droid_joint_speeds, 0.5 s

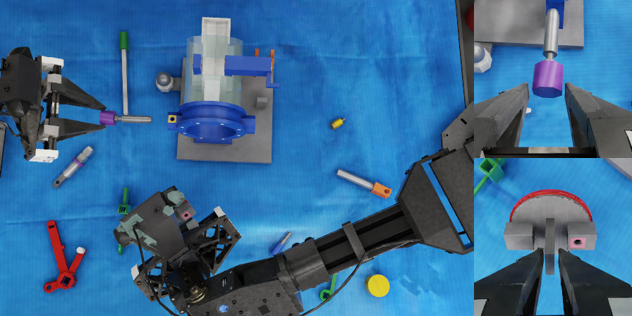R joints 25 43 -28 -33 74 86, -128 71 87, 46 26 -85, 59 -80 7, 7. L joints 22 -23 79 39 -28 -25, 43 198 108, 2 -85 -52, -100 -3 0, 22. Camera -168 -2 809, 21 -2 -98, 1 -100 2

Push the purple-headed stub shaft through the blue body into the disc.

[0.03, 0.11, -0.04, -0.40, 0.44, 0.44, 1.00, 0.00, 0.00, 0.00, 0.00, 0.00, 0.00, 1.00]
